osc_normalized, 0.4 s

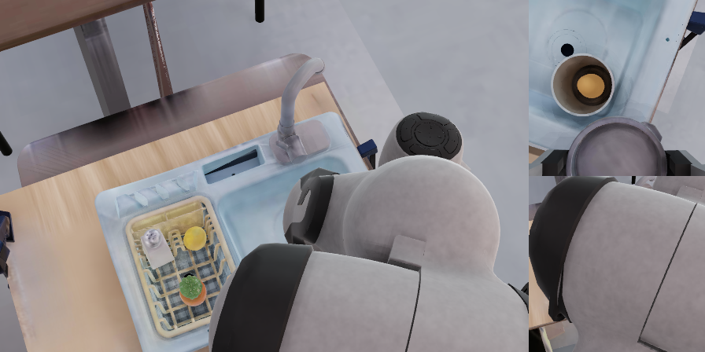R 305 -258 125, -1 -2 -100, 36 -93 1, 64. Camera 18 50 1107, 40 -16 -90, -38 -93 0

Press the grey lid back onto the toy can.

[0.117, 0.138, -0.005, 0.008, -0.004, 0.421, -0.53]
